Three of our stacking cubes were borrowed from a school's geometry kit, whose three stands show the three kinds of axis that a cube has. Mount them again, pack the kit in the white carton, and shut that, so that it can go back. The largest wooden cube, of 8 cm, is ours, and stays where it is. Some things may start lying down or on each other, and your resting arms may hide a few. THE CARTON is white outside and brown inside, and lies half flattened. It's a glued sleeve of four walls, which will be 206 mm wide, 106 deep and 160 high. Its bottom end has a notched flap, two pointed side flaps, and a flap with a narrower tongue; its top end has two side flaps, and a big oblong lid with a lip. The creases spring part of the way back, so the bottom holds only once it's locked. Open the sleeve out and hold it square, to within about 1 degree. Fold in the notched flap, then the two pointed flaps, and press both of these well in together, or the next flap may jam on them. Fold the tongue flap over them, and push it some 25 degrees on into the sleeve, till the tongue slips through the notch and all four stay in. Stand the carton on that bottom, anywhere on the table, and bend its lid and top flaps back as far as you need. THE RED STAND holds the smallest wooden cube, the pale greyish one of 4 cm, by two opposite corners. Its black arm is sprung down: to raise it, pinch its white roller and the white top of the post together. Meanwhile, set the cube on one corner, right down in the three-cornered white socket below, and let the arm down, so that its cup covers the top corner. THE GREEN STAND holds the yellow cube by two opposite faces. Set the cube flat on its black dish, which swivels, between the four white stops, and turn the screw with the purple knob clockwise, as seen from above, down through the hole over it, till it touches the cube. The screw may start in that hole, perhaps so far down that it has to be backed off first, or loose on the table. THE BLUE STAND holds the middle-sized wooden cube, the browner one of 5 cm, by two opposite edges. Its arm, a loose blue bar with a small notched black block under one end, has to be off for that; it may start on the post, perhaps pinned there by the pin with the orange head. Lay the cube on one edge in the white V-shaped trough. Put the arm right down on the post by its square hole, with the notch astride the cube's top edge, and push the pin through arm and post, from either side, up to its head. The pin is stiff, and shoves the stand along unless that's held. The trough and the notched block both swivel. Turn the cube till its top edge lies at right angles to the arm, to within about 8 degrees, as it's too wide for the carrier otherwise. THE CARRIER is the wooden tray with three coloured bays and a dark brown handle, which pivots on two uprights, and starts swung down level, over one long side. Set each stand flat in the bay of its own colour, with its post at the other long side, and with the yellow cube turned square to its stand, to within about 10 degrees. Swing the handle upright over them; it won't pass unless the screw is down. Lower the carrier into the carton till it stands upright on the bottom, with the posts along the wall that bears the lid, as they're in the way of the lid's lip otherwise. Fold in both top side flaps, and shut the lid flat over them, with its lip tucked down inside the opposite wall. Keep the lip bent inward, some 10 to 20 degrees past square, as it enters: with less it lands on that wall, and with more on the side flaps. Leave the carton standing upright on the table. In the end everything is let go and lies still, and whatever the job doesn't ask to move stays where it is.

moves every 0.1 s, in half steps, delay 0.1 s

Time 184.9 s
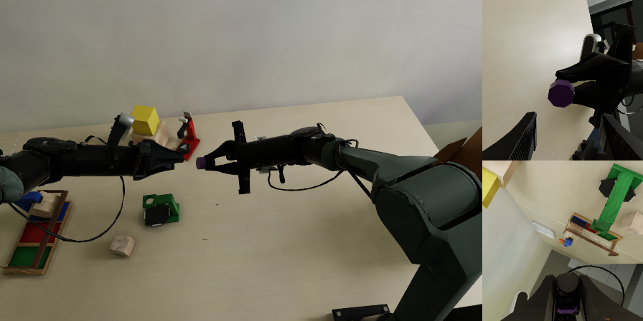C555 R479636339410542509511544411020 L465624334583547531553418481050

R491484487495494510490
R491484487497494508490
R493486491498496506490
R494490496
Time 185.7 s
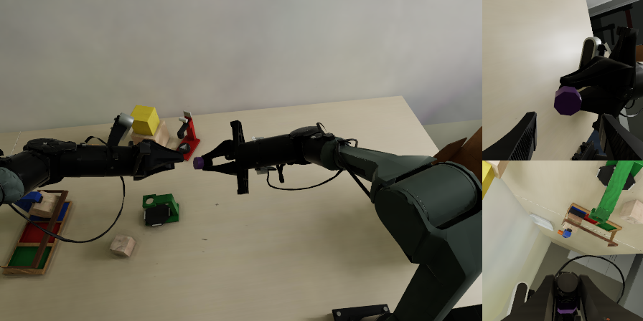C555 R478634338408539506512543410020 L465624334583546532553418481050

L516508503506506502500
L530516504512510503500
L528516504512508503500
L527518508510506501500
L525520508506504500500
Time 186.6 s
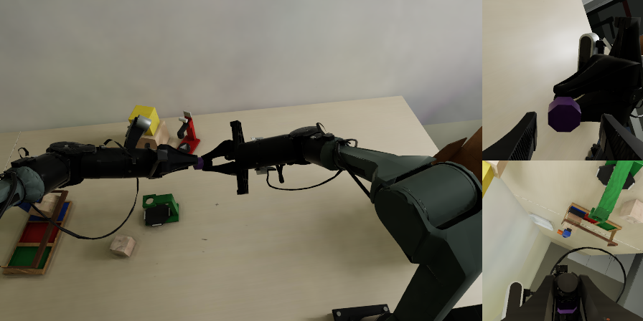C555 R478634338408539506512543410020 L473628335584545531554421469050

L518514505
L517514507
L517512507
L513508509
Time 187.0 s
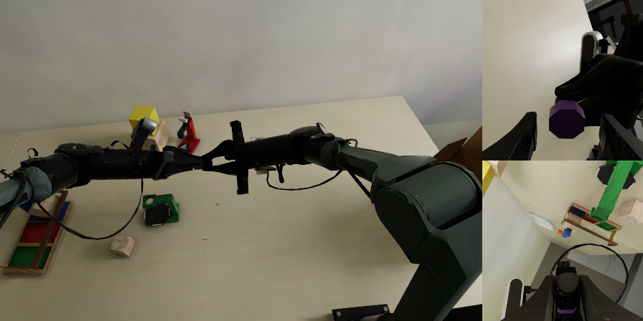C555 R478634338408539506512543410020 L475629335583546531554421470050

L507504507
L505502506
L503500506
L503500506
L503502506500502498464
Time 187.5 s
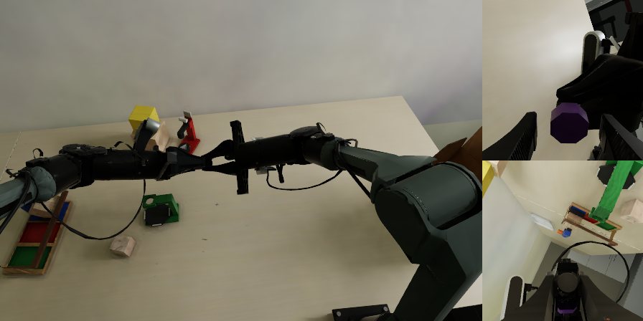C555 R478634338408539506512543410020 L476630336583546531554421470050

L504500504500502498464
L502500500500502498479
L500500500500500500489
L500500500500500500489
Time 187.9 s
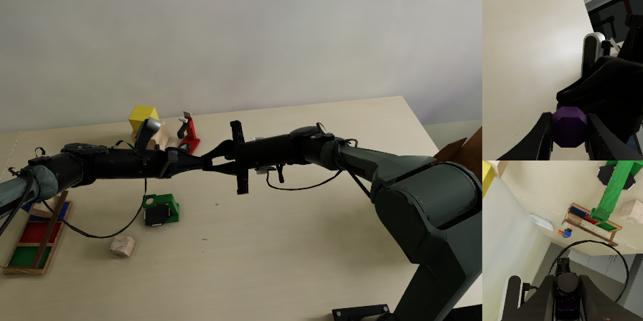C555 R478634338408539506512543410020 L476630336584545531554421470026

L500500500500500500489
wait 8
R500500498500500500525
R500500498500500500525
R500500500500500500517
hold
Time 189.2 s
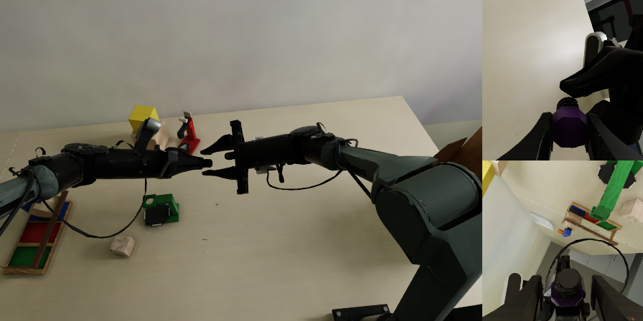C555 R478633337408538506512543411042 L476630336584545531554421470026

R540494499500500498500
R579484496502500496500
R590538505510498471500
R583600519517498445500
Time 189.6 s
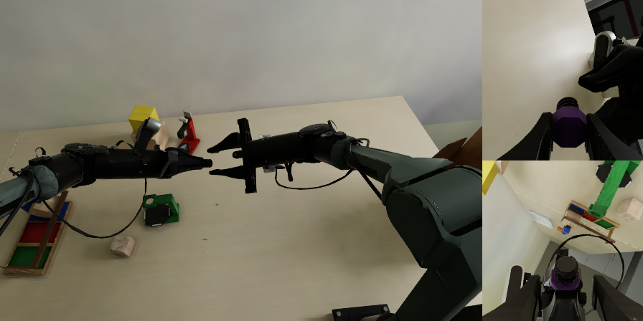C555 R484631337408539506513545412043 L476630336584545531554421470026

R577644534526496428500
R582658551535496421500
R587644567545492419500 L501510484476498502490
R588624579551488422500 L500522470451494506490
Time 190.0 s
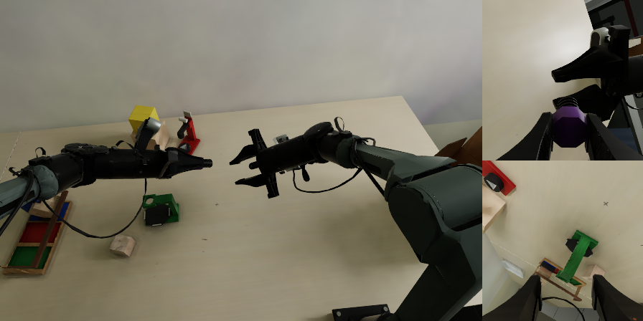C555 R499654343432572512537549421043 L476630336583546530554421471026

R585598589556484428500 L495534459431488512490
R580580597560482433500 L490538453424486516490
R568558602563476437500 L481540456426480522490
R556540605567470441500 L473540460430474526490
